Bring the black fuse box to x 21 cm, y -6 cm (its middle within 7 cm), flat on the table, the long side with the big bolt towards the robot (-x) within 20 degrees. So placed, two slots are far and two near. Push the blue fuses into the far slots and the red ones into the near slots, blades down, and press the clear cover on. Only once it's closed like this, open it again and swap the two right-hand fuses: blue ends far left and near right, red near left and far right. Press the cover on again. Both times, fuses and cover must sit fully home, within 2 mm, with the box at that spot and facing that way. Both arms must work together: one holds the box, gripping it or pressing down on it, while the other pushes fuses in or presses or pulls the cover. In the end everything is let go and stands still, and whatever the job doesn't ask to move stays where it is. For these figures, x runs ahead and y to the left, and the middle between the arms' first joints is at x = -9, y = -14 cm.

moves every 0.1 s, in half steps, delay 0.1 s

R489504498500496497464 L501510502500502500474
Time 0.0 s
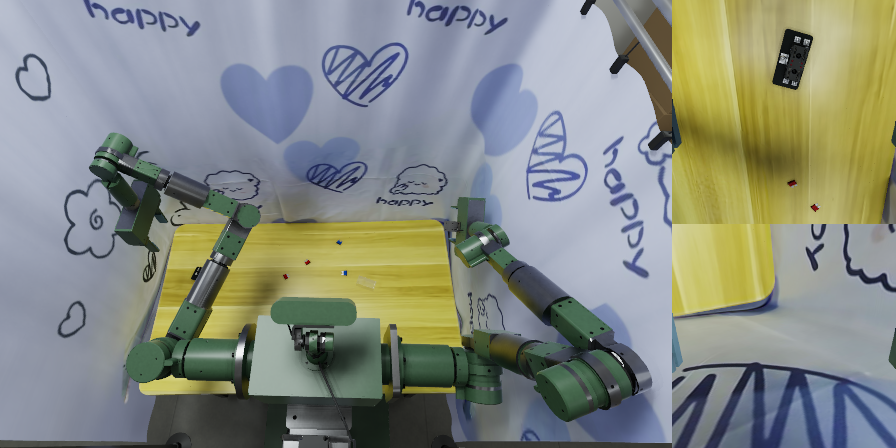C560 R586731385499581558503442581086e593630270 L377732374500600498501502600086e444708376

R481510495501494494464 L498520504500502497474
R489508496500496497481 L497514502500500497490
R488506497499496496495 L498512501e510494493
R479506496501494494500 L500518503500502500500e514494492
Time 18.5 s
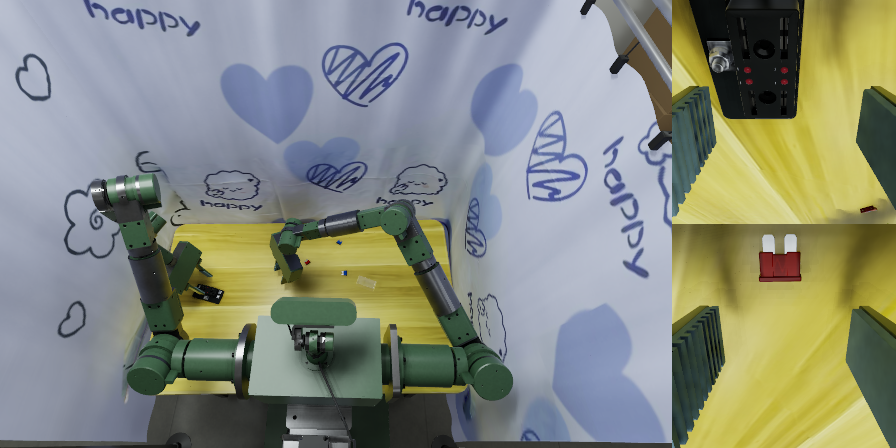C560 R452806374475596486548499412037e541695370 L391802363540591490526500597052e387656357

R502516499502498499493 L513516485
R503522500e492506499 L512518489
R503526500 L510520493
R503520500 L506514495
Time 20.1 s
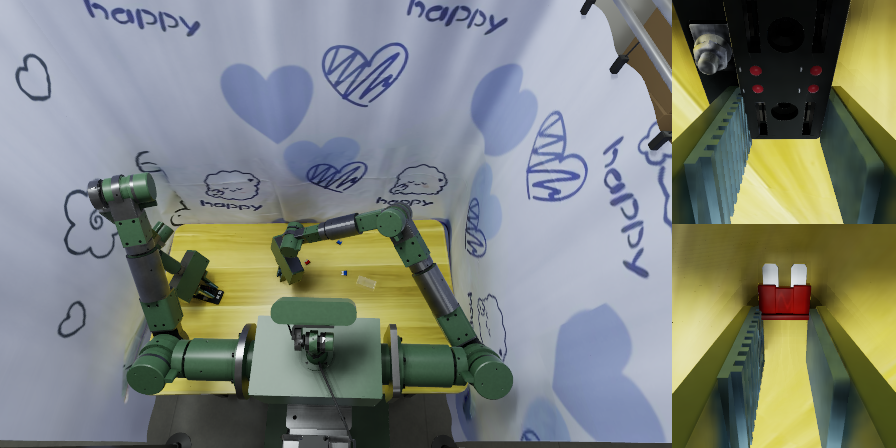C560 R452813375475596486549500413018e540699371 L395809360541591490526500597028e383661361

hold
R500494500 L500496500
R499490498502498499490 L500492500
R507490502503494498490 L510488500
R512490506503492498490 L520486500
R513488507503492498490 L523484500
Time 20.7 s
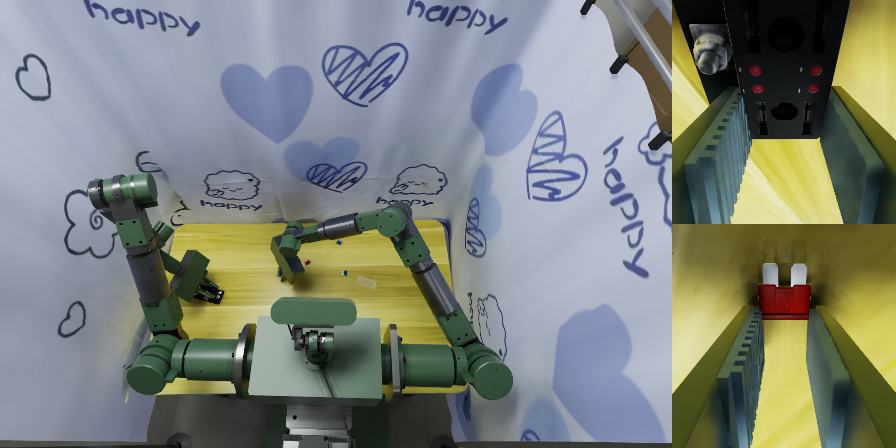C560 R453812375477596486552500415018e540698371 L397807359541591490525500597028e384660360

R518490511504490499490 L523488500500498500490
R523494513504490499490 L523492500
R524494515505490496490 L524492499500498500490
R522494516505490496490 L524492499
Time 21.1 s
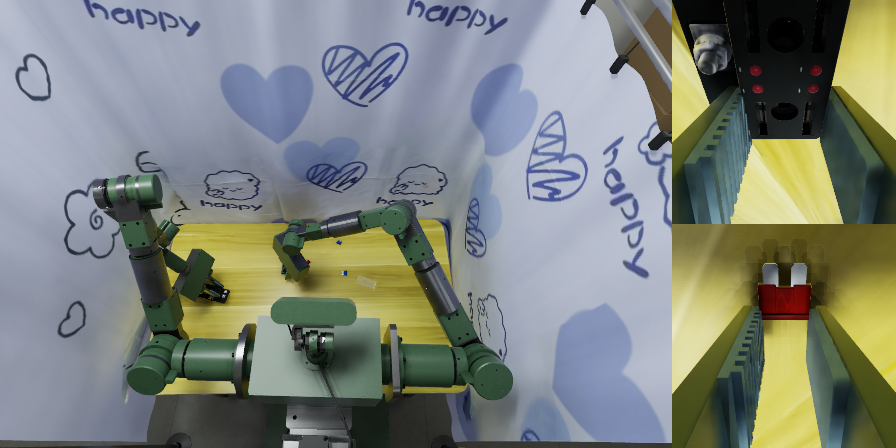C560 R458810377480597488559502420018e543696372 L403805359541591490524500597028e389657358

R517496512503492498490 L520492500
R518496511503492498490 L520496500500498500490
R521498514503490498490 L524498499
R522498516503490498490 L527500499500498500490
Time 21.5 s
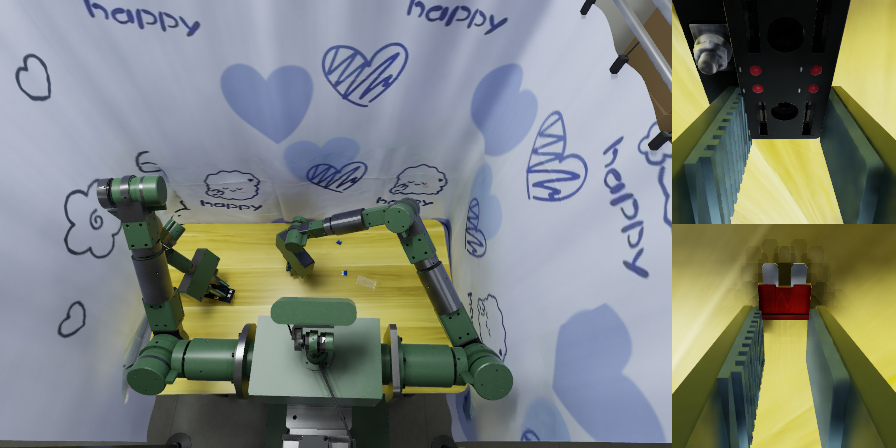C560 R462809380483598489565503424018e545695372 L408804359541590490523500597028e392656357

R524498515505490496490e506488498 L527500499
R524498515505490496490e506486498 L527498499500498500490
R522496516503490498490 L527498499
R514498509502494499490 L516500498500498500490
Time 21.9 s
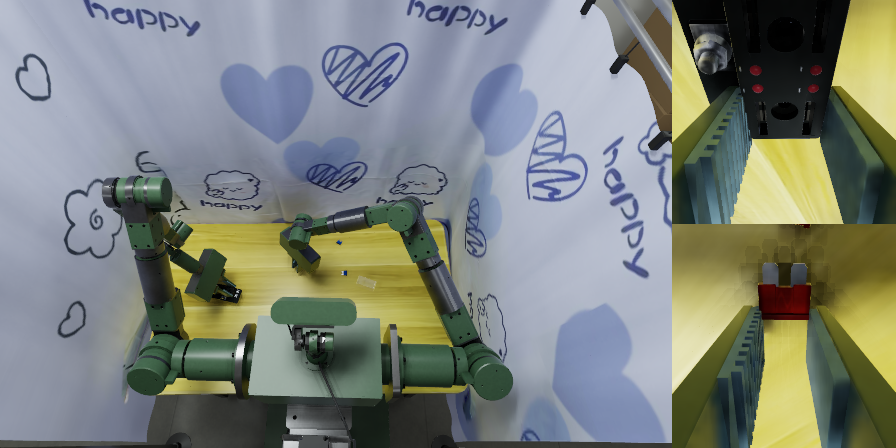C560 R466809383486599491571504429018e547694372 L413804359542590491521500598028e395655357

R514500509502494499490 L516500498
R520500513503490498490 L524500499500498500490
R522498516505490496490 L527500499
R523498513503490498490 L527500499501498502490e526498501
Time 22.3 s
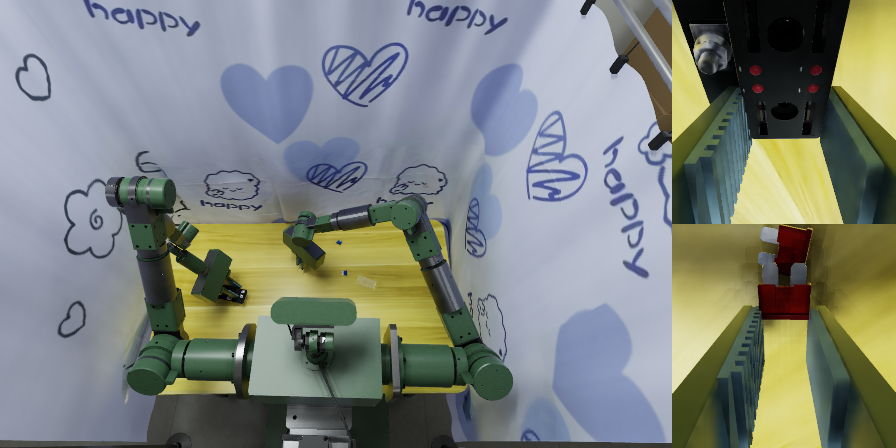C560 R471809386488599493576504435018e549693373 L419804359542590491520500598028e398655357

R521500514503490498490 L527500499
R522500516503490498490 L527500499500498500490
R517500509503494498490 L519500498
R514500509502494496490e500492497 L519500498500498500490
